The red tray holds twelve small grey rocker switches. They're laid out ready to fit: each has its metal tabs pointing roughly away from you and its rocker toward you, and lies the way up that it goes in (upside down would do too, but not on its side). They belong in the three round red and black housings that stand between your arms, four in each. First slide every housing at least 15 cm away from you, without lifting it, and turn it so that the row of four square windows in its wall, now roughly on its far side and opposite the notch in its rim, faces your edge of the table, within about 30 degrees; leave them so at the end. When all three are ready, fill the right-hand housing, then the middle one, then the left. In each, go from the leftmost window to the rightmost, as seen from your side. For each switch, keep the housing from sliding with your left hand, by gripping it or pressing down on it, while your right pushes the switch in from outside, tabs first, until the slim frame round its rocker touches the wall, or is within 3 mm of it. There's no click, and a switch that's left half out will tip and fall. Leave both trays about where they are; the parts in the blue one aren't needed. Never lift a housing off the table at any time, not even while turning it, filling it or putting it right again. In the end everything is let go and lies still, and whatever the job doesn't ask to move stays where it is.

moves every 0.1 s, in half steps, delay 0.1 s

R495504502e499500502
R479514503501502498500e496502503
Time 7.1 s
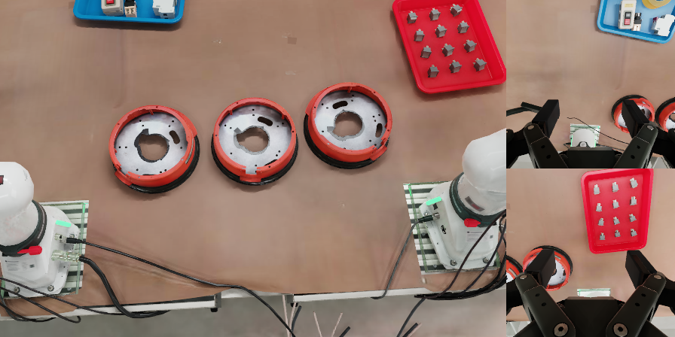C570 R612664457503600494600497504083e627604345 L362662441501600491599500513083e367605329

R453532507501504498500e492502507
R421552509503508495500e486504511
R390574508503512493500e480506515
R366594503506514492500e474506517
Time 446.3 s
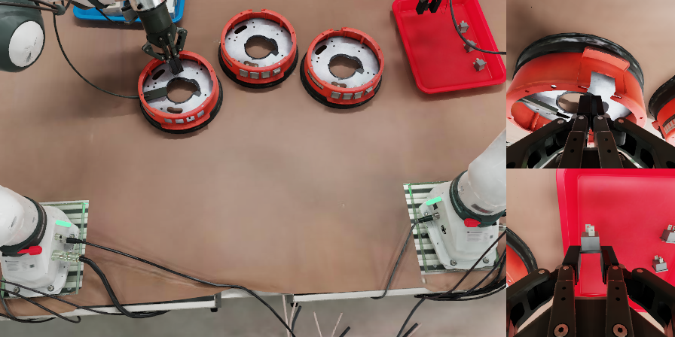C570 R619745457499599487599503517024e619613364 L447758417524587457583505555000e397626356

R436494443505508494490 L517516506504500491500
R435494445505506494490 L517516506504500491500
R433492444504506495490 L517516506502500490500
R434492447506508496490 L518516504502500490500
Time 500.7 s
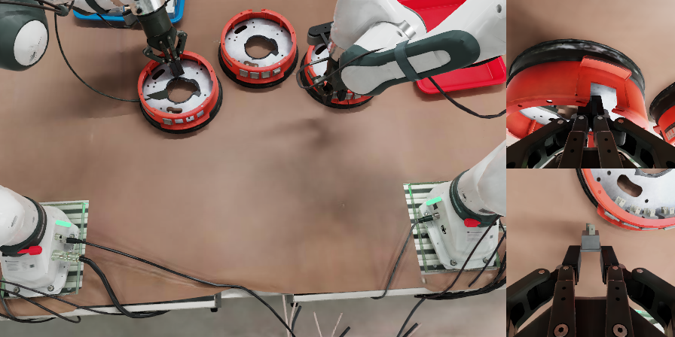C570 R548743386501600496596500530024e621602330 L447761417526586457583502555000e397627357

R389504472498510499490 L492568483
R387504471498508499490 L492568483
R387504471498508499490 L492568483
R390504471499508497490 L492568483
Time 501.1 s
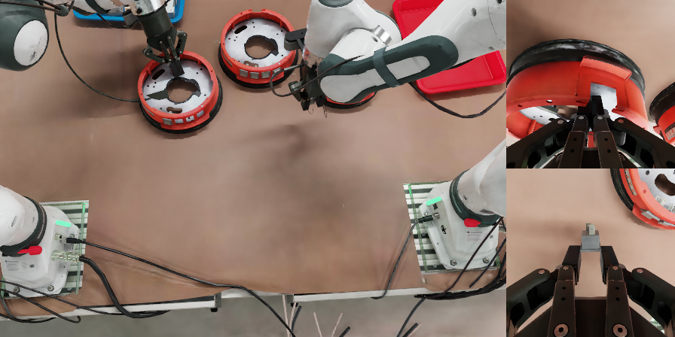C570 R534743382500600496596501527024e615603333 L447761417526586457583502555000e397627357

R390504471499508497490 L492568483
R392504471500508496490 L492568483
R396504473502508496490 L492568483
R397504476503506495490 L492568483
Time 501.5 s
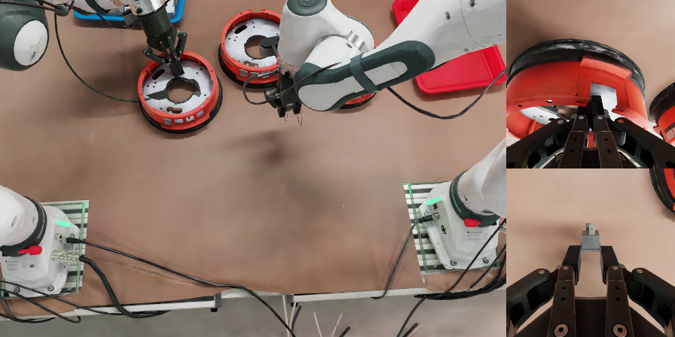C570 R519743377498600495597503524024e608606337 L447761417526586457583502555000e397627357

R399504479503506493490 L492568483
R399504479503506493490 L492568483
R398502481502506492490 L492568483
R398504481503506493490 L492568483
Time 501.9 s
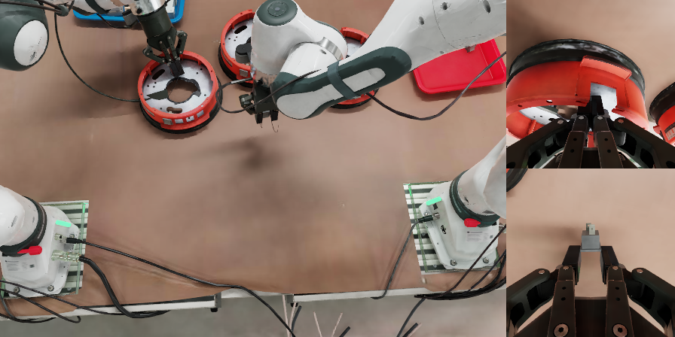C570 R505743372497600496597504522024e600609340 L447761417526586457583502555000e397627357

R398504483504506491490 L492568483
R397504485504506491490 L492568483
R395504484504506491490 L492568483
R394502486503506493490 L492568483
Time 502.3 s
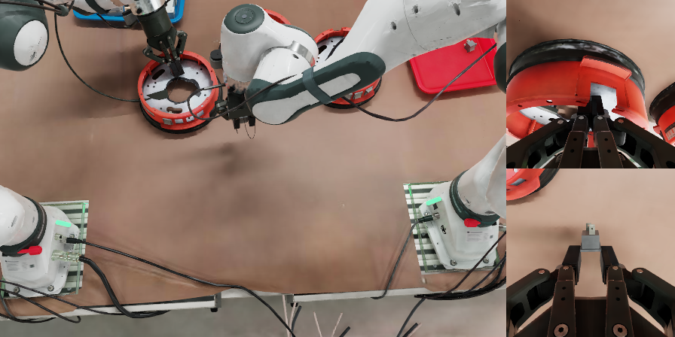C570 R491742369497600496598503521024e592613342 L447761417526586457583502555000e397627357

R395502488505506494490 L492568483
R395502488505506494490 L492568483
R396504491506508492490 L492568483
R396504491506508492490 L492568483
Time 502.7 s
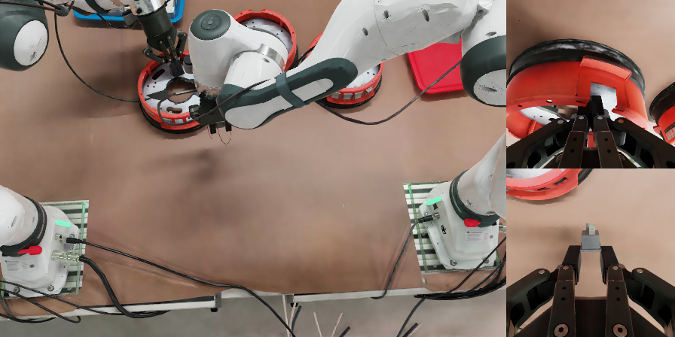C570 R475742364497600496598504519024e582620344 L447761417526586457583502555000e397627357

R395504493508508493490 L492568483
R394504495508508493490 L492568483
R405530500508508493490 L492568483
R415554502508508493490 L492568483
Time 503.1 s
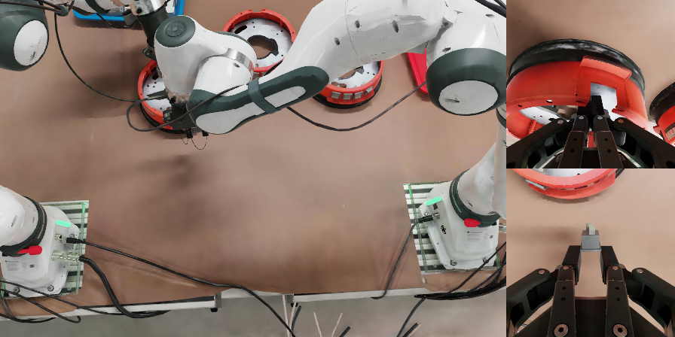C570 R462742362497600496598503518024e574628345 L447761417526586457583502555000e397627357

R426572507508506493490 L492568483
R445566509508506493490 L492568483
R465562519508506493490 L492568483
R479550526507506494490 L492568483
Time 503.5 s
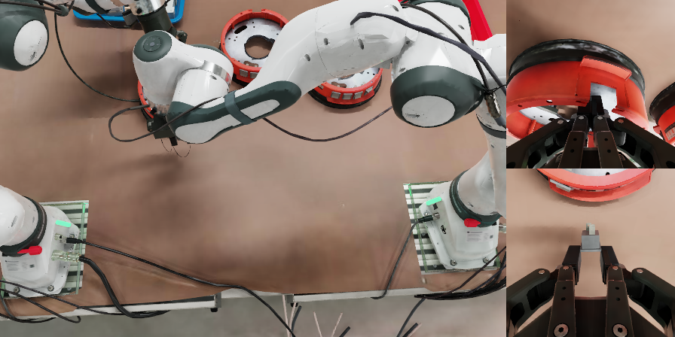C570 R454752361498600496598503517024e566637345 L447761417526586457583502555000e397627357

R490542531507506494490 L492568483
R493534530509504495490 L492568483
R492520532508504497490 L492568483
R490510531508502497490 L492568483
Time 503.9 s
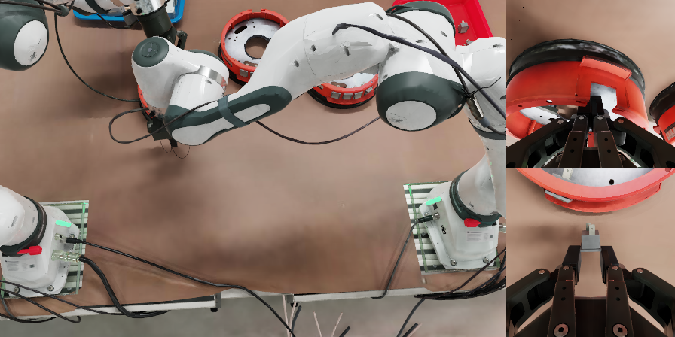C570 R454758364500600497599501516024e563642346 L447761417526586457583502555000e397627357

R489504528507502499490 L492568483
R488502525507502499490 L492568483
R491502524505500498490 L492568483
R493504523505500498490 L492568483
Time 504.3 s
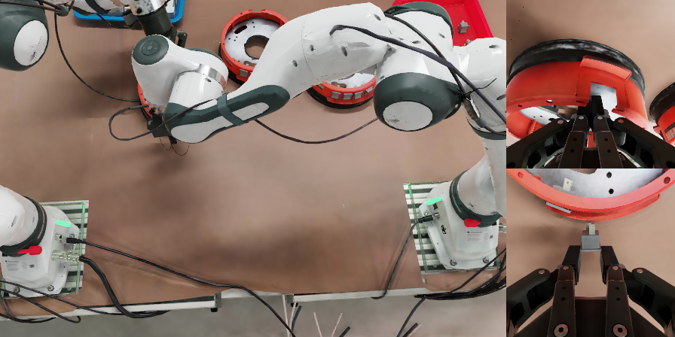C570 R453757366499600497599501515024e563642346 L447761417526586457583502555000e397627357

R493504523506500496490 L492568483
R495506524506500496490 L492568483
R495506524506500496490 L492568483
R495504524504500495490 L492568483
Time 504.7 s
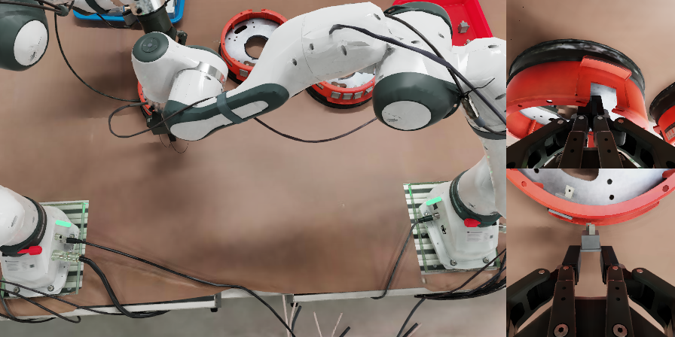C570 R452757367499600498599502515024e563643347 L447761417526586457583502555000e397627357

R496504522504500495490 L492568483
R497504521504500495490 L492568483
R499504515504500495490 L492568483
R500504513504500495490 L492568483
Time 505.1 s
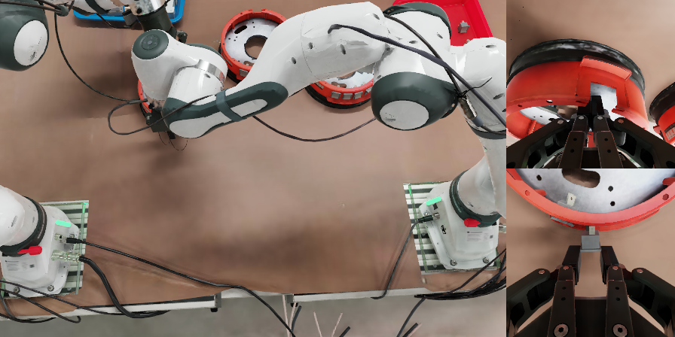C570 R452757369498600498599502515024e563644347 L447761417526586457583502555000e397627357

R501504512504500495490 L492568483
R501502512504500495490 L492568483
R502502510504500495490 L492568483
R499502506 L492568483
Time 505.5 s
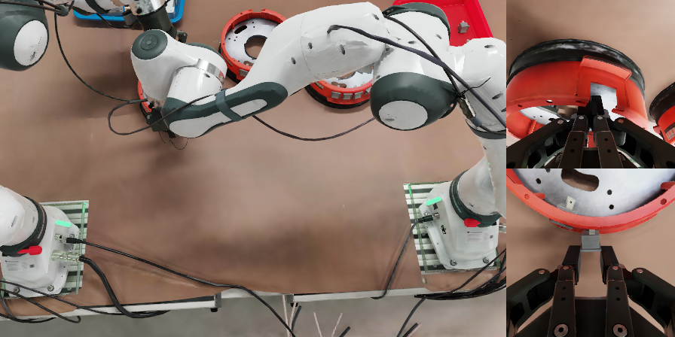C570 R452758370499600499599501516024e562644347 L447761417526586457583502555000e397627357

L492568483
L492568483
R500500496 L492568483
R500498496 L492568483
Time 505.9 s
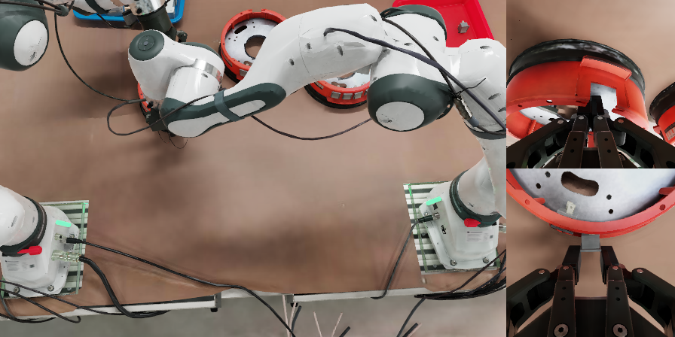C570 R452758371500600500599500515024e562645348 L447761417526586457583502555000e397627357

L492568483
L492568483
L492568483
L492568483
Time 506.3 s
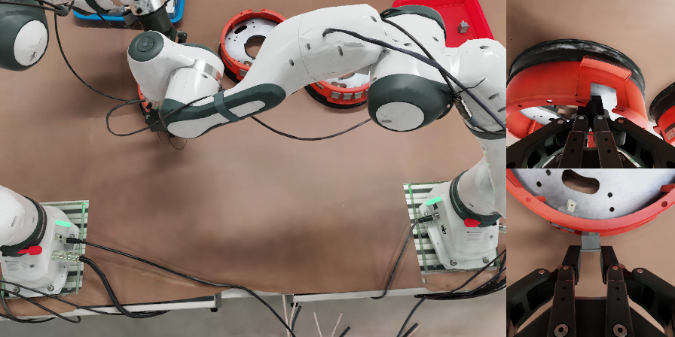C570 R452758370500600500599500515024e562646348 L447761417526586457583502555000e397627357

L492568483
L492568483
R502500501 L492568483
R504500502 L492568483
R503500504 L492568483
R503500504 L492568483
R503498504 L492568483
R501498503 L492568483
R501498503 L492568483
R501498503 L492568483
R500498504 L492568483
R500498504 L492568483
R500500504 L492568483
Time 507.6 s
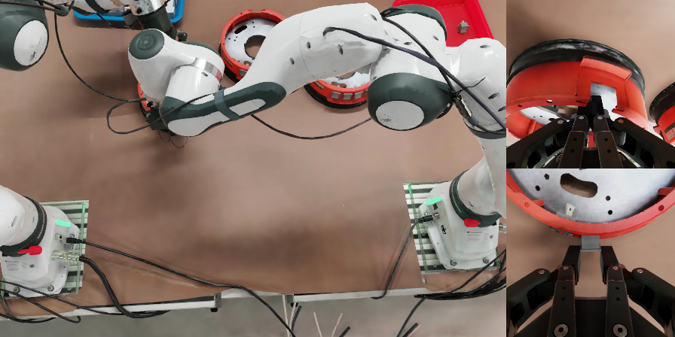C570 R452758371500600500599500514024e562646348 L447761417526586457583502555000e397627357

R500500504 L492568483
R499500506 L492568483
R499500506 L492568483
R498500508 L492568483
R498500508 L492568483
R498500508 L492568483
R499502506 L492568483
R498502504 L492568483
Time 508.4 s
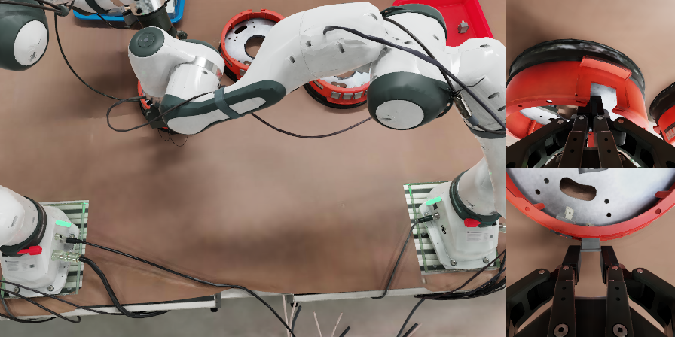C570 R452757372500600500599500514024e562646348 L447761417526586457583502555000e397627357

L492568483
L492568483
L492568483
L492568483
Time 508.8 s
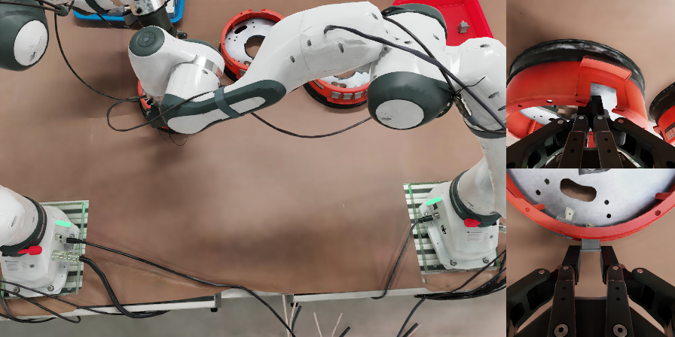C570 R452757372500600500599500515024e562646348 L447761417526586457583502555000e397627357

L492568483
L492568483
L492568483
R498500504 L492568483
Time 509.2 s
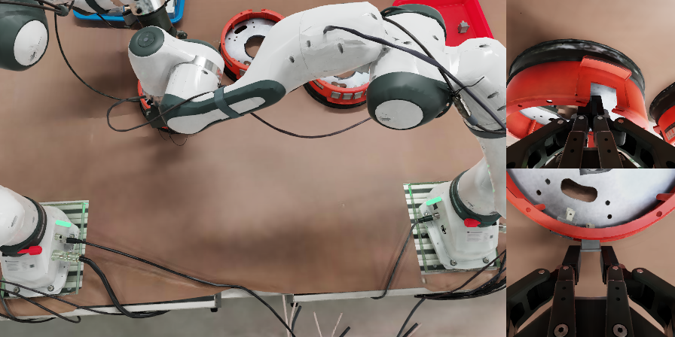C570 R452758372500600500599500515024e562646348 L447761417526586457583502555000e397627357

R499500506 L492568483
R499500506 L492568483
R500500509 L492568483
R500500509 L492568483
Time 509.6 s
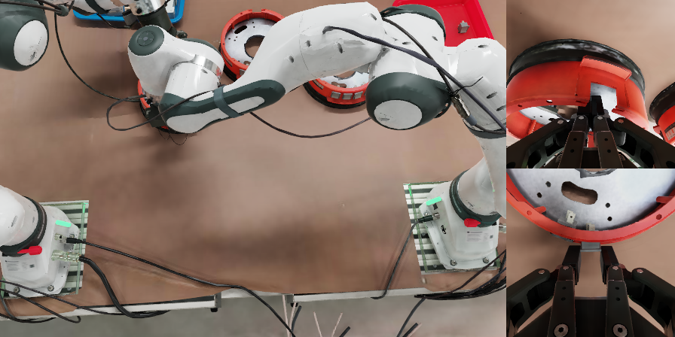C570 R452758374500600500599500515024e562646349 L447761417526586457583502555000e397627357

R500500509 L492568483
R498500508 L492568483
R498500508 L492568483
R498500508 L492568483
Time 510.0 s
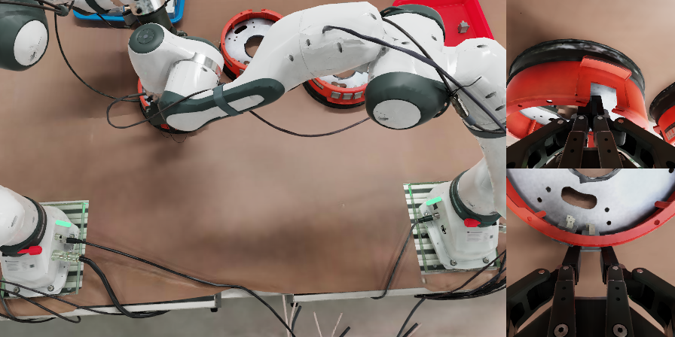C570 R452758375500600500599500515024e562647349 L447761417526586457583502555000e397627357

R498500508 L492568483
R500500504 L492568483
R500500504 L492568483
R500500504 L492568483
